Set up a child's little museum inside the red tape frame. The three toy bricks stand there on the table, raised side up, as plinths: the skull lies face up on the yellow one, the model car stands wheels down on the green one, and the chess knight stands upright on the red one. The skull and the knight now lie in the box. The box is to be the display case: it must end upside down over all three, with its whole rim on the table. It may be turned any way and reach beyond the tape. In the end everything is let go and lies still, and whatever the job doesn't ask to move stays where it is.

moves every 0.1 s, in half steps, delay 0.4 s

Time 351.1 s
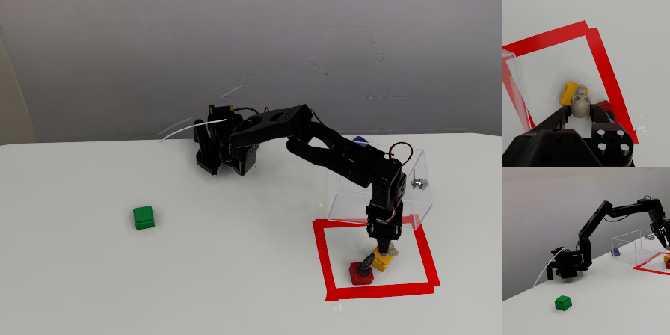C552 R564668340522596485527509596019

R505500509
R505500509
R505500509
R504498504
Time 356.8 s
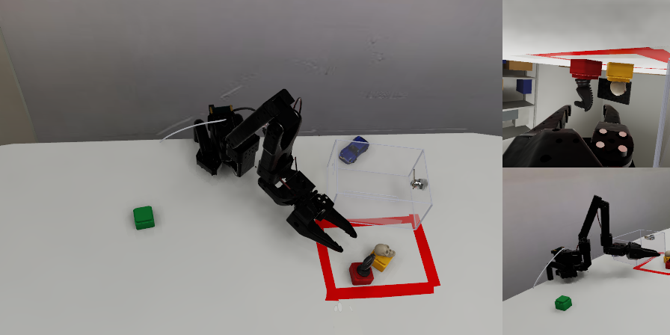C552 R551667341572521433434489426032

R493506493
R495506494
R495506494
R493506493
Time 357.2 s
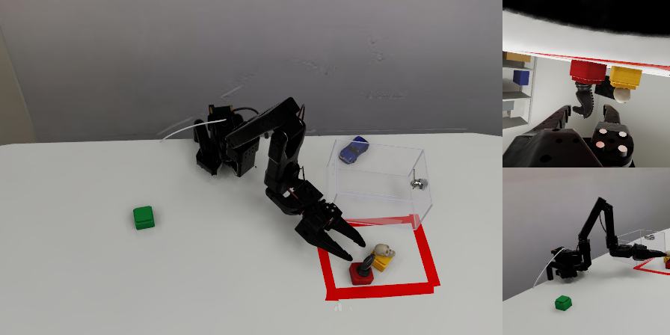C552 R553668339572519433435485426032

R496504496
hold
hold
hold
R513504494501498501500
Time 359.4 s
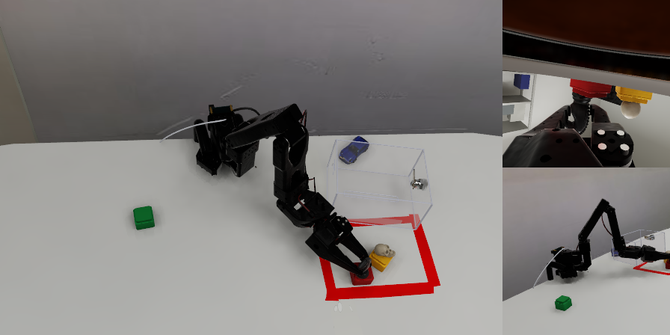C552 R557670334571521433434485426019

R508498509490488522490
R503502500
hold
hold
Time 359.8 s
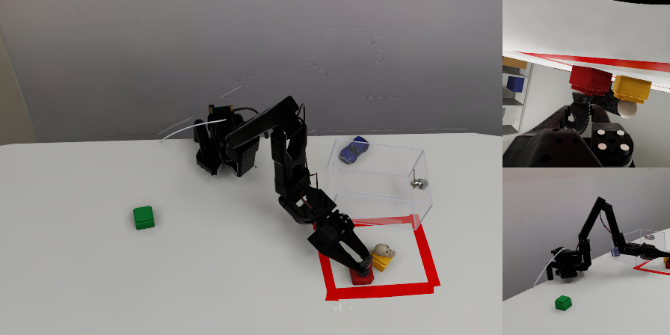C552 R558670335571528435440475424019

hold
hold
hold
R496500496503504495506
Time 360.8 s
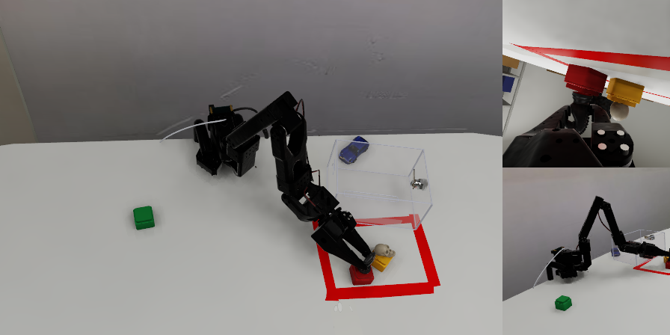C552 R559670336571530437443472423019

R497502497
R496502498503502500496
R496502498503502500492
R497500497503502500494
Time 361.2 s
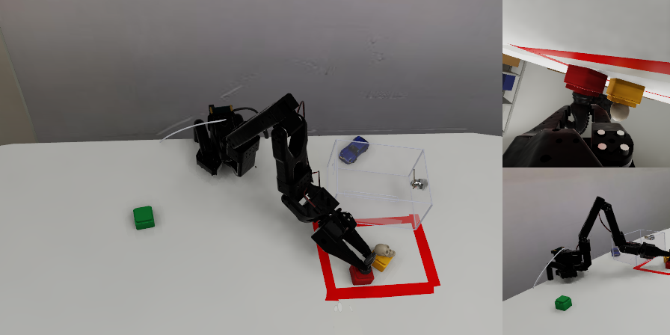C552 R559671336572529436443472423020

R497500497
hold
R497502497
R496502498500502500509
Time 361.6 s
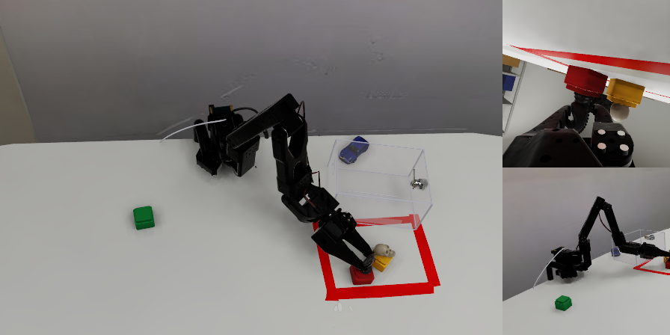C552 R559671336572529436443472423022

R495500494500502500509
R497498497500502500506
hold
hold
hold
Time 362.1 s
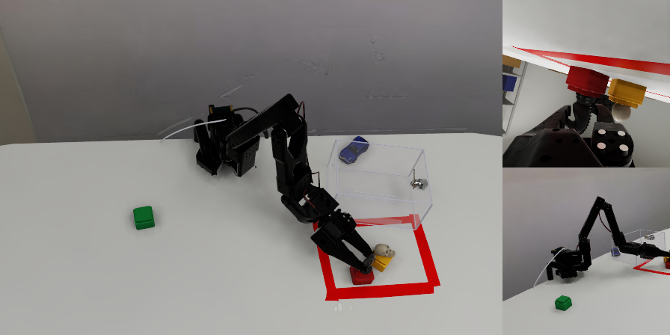C552 R559671335571529436442473423026

R485492510
R470482524
R449480527506508500500
R435478526511514503500
R422480518518522505505
R418486514525530507505
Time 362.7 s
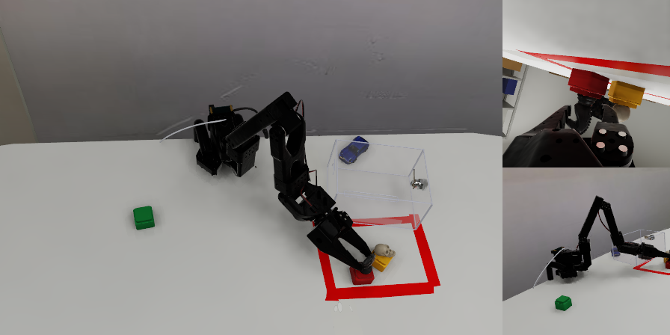C552 R556671337570531436442473423030

R426488510525530507508
R435488505522530504506
R438488502523534501509
R438486499523538501507
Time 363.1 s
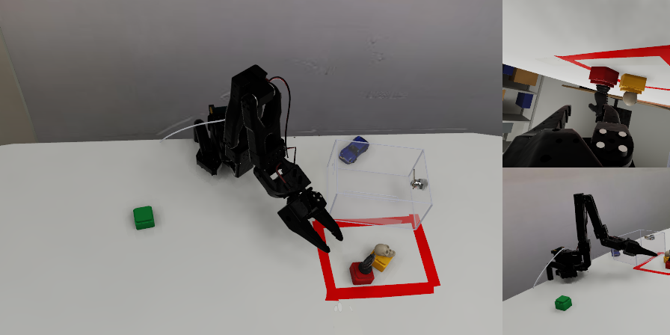C552 R542666341560540431433479429032

R424488498530550500512
R411488499534562499509
R412486500531566496507
R415490503534568494500
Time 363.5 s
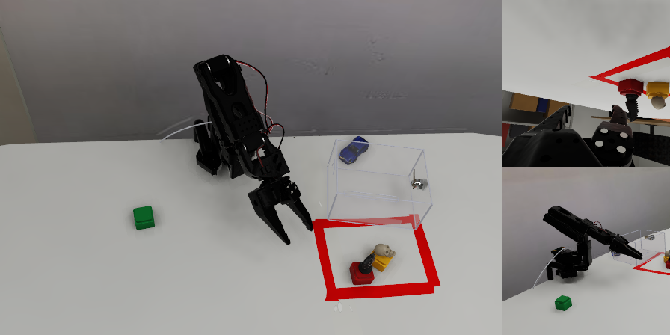C552 R527665343540558429418489444042

R416490505534568494500
R417490509535568491500
R421490517532570488500
R424492520529570485500
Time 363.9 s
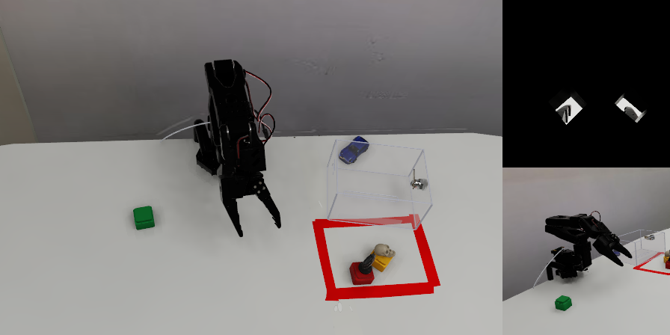C552 R509663343510576435401500485053

R426496525528570483500
R427498530527568482500
R429504534527568479500
R431512537524570476500
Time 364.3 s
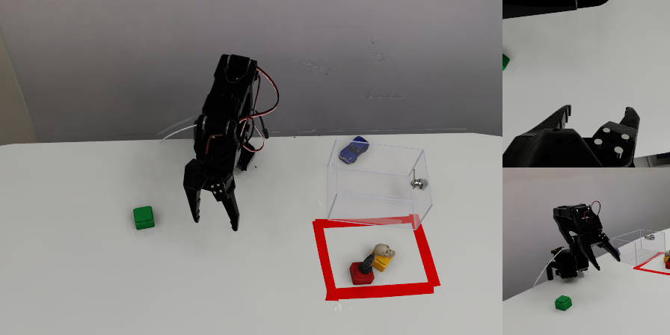C552 R491661346488590457407506537054

R435528539521568476500
R437542540518562476500
R457546527512542484500
R478548514506522492500
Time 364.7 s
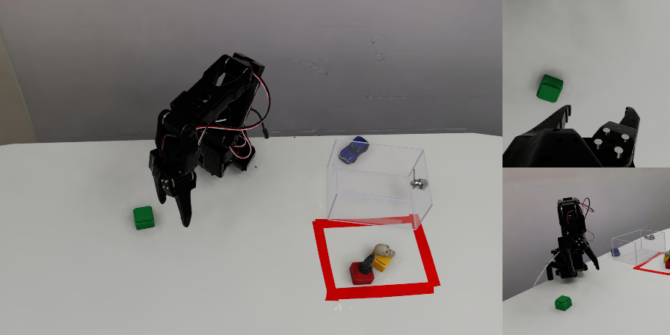C552 R476661353487598484440505580054

R493528507502508496500
R500508503
hold
hold
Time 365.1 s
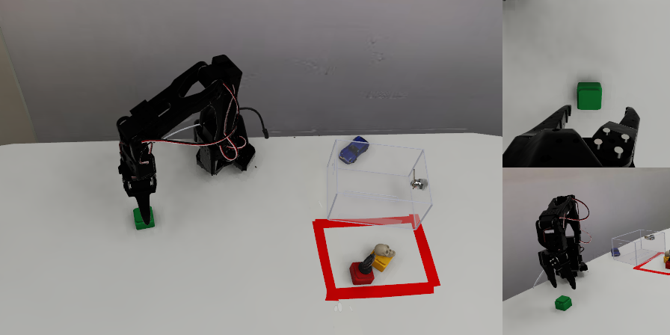C552 R465669359499600499475500597054

R499520499
R499538499
R506538495501498499500
R506532489
R505518490500496500466
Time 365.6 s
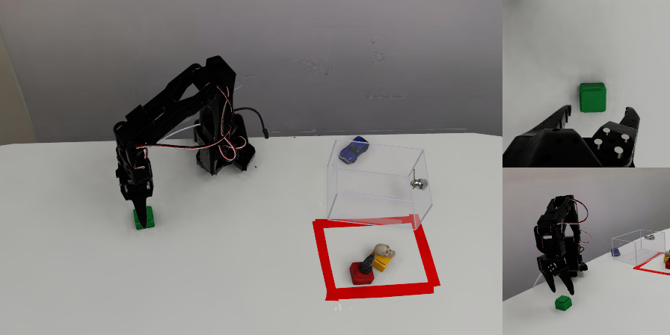C552 R465672360500600500477500597054

R506506495500494500466
R504502496500496500476
R503502497500496500490
R502502496500496500490
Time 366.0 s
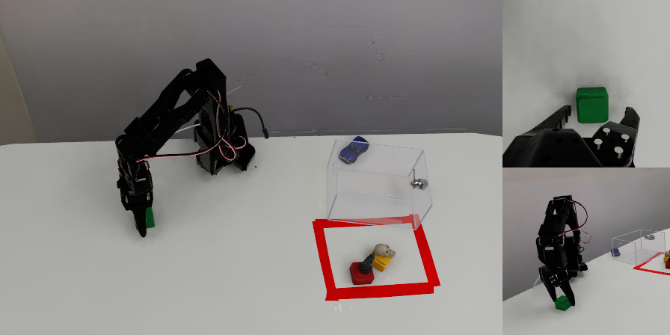C552 R464679359500600500479500598049

R503502495500496500490
R503502497
hold
hold
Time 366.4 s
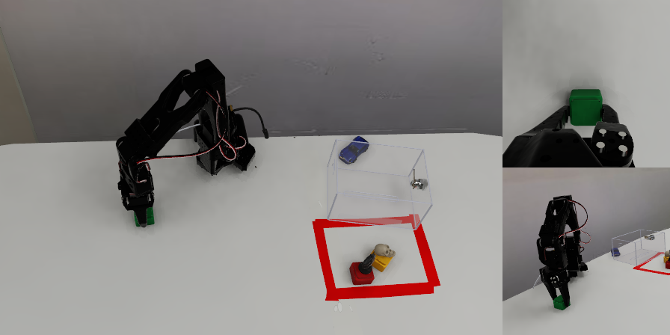C552 R465679359500600500478500598030

hold
R499484499
R496470498499500501490
R512450492499488501490
R522434483497476503490
R550438469499450501490
R572446460499430501490
R579462459500424500490
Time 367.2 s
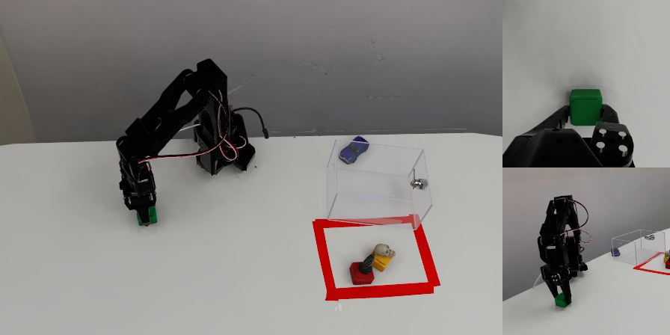C552 R466676359502600501476499597030

R577476461500426500490
R581486471501424499490
R585490481501424499490
R586492491501424499490
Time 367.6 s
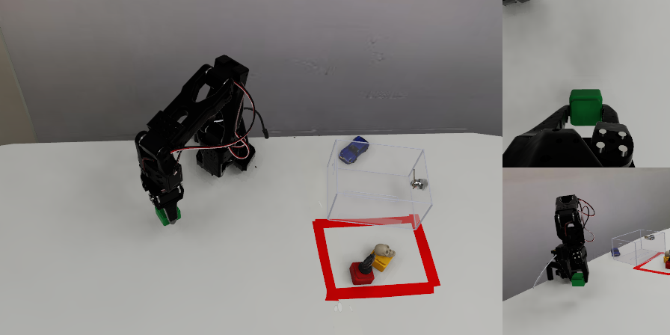C552 R479666352501600502439499580030

R587490498500424500490
R588490502500426500490
R589490504497424500490
R595492504499424499490
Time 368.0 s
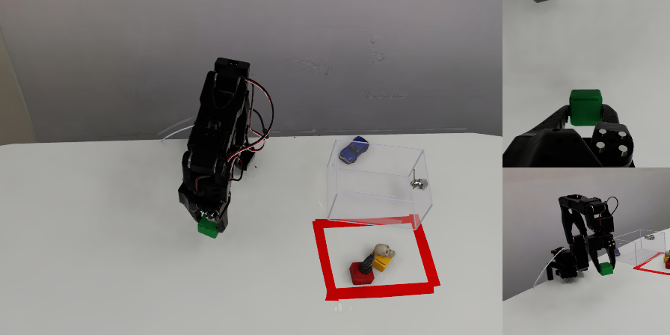C552 R497663346500600503406499533030

R599492500499424499490
R611498498499424499490
R621504497497428497490
R612530502497438497490
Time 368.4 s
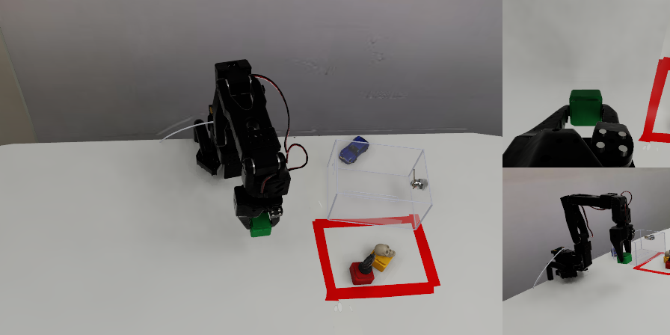C552 R516662346500600501403500477030

R600554505496450496490
R558564502499472499490
R521562500499488499490
R503546497500496500507
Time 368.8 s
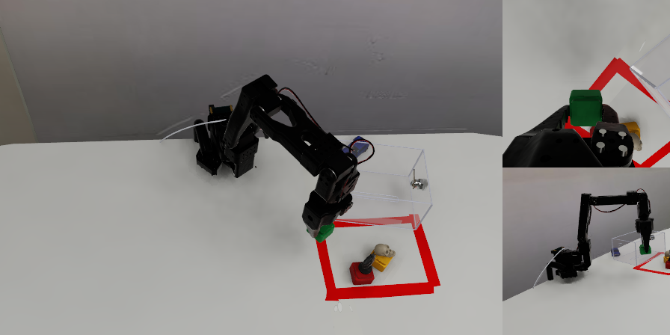C552 R541663346500600500430500429030

R497532500
R497512497500500500514
R497502497
R497500497
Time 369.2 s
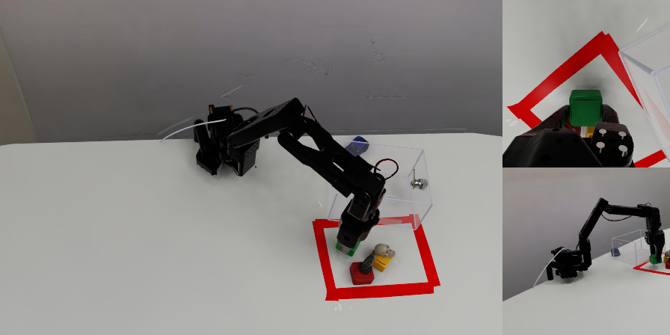C552 R552676347502600498445500417030

R497498497500500500492
R499496496499500499490
R499496496499500499493
R499498496
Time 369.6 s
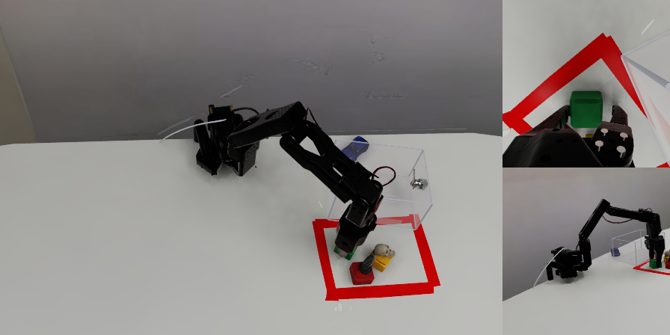C552 R552679347501600499445500416042

hold
hold
hold
R498498494499502499507
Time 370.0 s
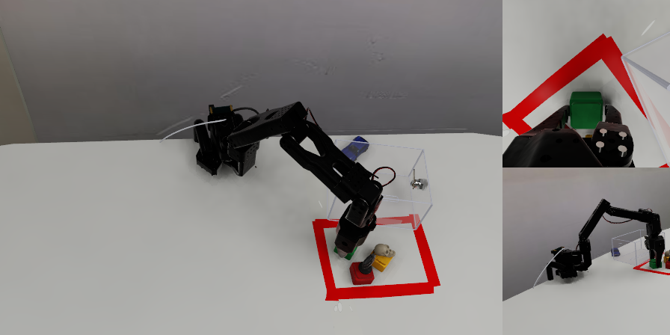C552 R552679347501600499446500416034

R497496487499504499507
R498498491500504500505
R498498494
R497500497
R496500496
R497498497
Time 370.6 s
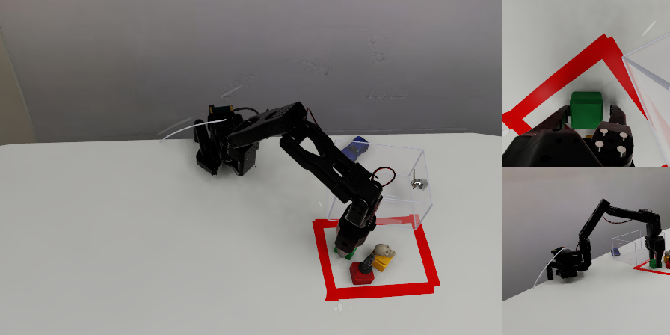C552 R552679347502600499446500416039

hold
hold
hold
R499480499499500499500
R501462499
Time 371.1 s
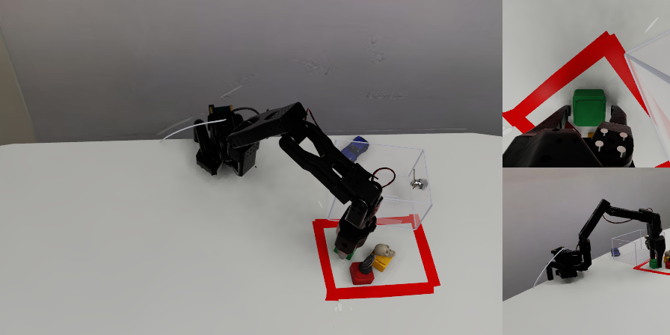C552 R552679346502600498445500416040

R505440503496496496500
R507424507495494494500
R517406525487480485500
R524396543482464476500
R532422578481442479507
R534454601485428484507
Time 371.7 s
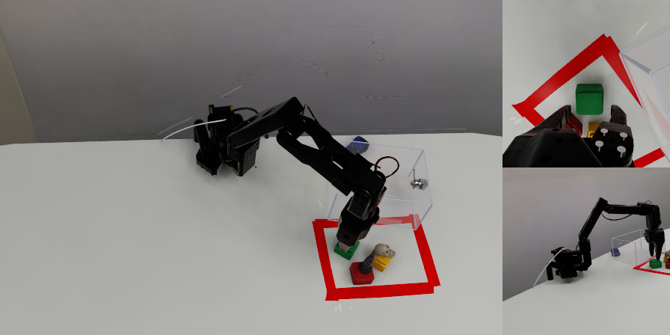C552 R551671346503600498445500417040

R529480611489422491509
R524494612489420494505
R521506615492420497500
R520512613493420501500
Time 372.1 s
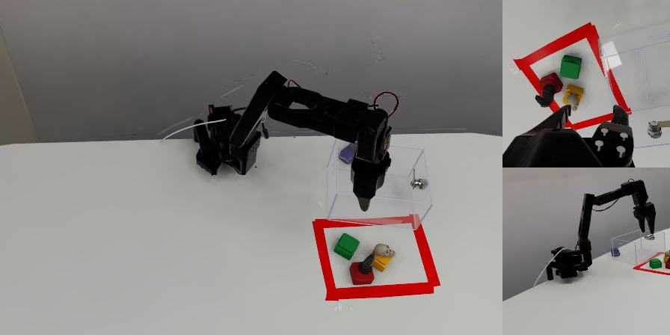C552 R556652357519598489472495404044

R516528611494422508500
R516544611492424512500
R511576584493442528500
R506598558492462539500
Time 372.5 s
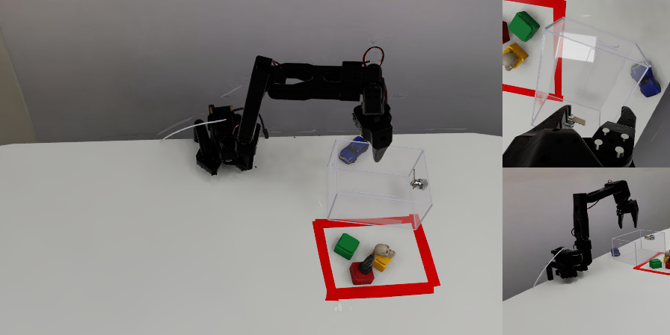C552 R561651379527596496528489405050

R500578530494480532500
R499544517496488517500
R501518510498494507500
R497508508
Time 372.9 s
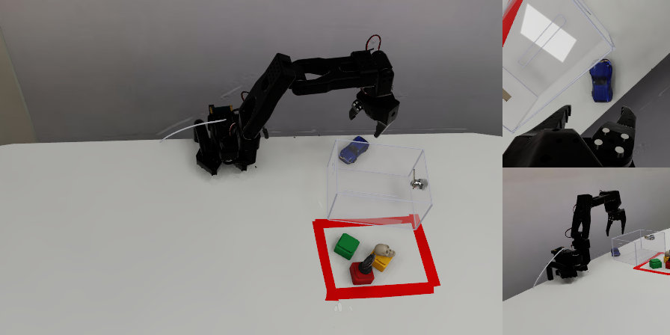C552 R564663398513599502568493427050

R497502508
R497502508
R497502508
R497500508
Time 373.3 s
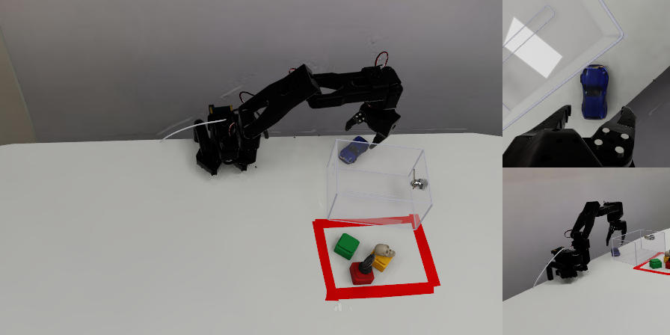C552 R565671400501600500573500431050

R498500504
hold
hold
R499518501
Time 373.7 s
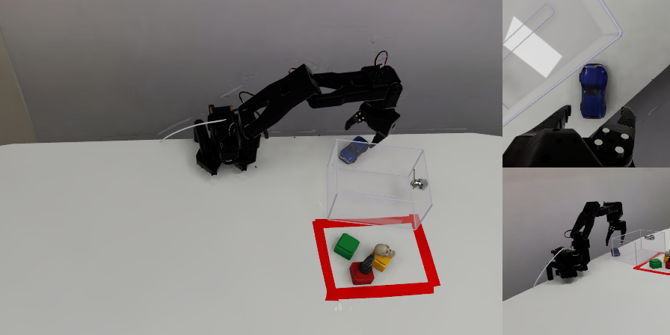C552 R565671401501600500573500432050

R499532501500500497500
R493536501
R487530501
R494514500501502499467
R500502500500502500467
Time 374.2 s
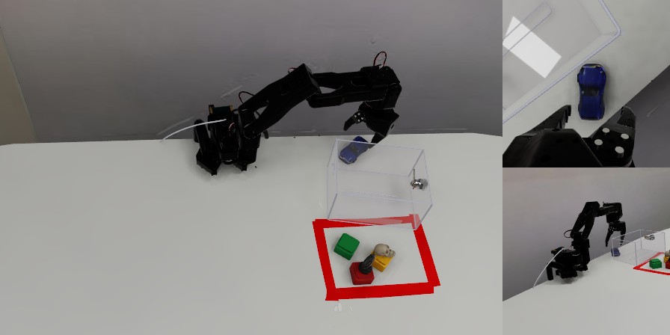C552 R564674401500600500574500432050

R504496502500500497477
R503498500500502497488
R504498499500502497488
R503500500500500497488
